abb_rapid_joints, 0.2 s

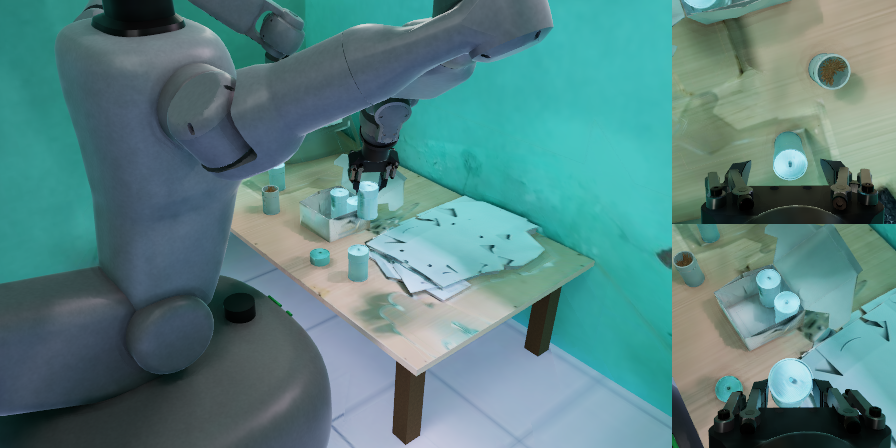R joints -112 -49 74 125 111 -30 9, 387 -21 177, 24 44 -86, 88 -48 0, 41. L joints 105 40 -52 -106 -23 22 57, 422 364 123, 5 17 -98, -97 25 0, 69. Camera -324 -901 755, 51 70 -50, 81 -59 -1
T_ROB_R: MoveAbsJ [-112.2,-48.9,74.1,125.5,111.1,-30.2,8.6], vmax, fine, tool0;
T_ROB_R: g_MoveTo 40.6;
T_ROB_L: MoveAbsJ [105.0,39.6,-51.8,-106.4,-23.1,22.4,57.4], vmax, fine, tool0;
T_ROB_L: g_MoveTo 68.6;

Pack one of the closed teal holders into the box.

T_ROB_R: MoveAbsJ [-114.3,-56.6,77.9,124.7,121.4,-26.9,17.7], vmax, fine, tool0;
T_ROB_R: g_MoveTo 0.0;
T_ROB_L: MoveAbsJ [106.8,37.9,-50.6,-104.2,-23.3,23.2,55.9], vmax, fine, tool0;
T_ROB_L: g_MoveTo 68.2;
